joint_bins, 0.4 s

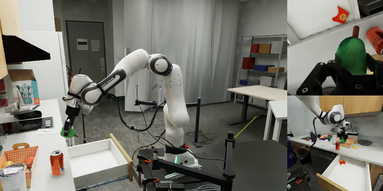R joints 1 6 -2 -119 2 142 2, 637 -12 373, 28 1 -96, 7 100 3, 60. Camera 365 1100 856, -15 -96 -24, -99 15 0

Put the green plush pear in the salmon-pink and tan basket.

138 178 135 209 125 104 125 56
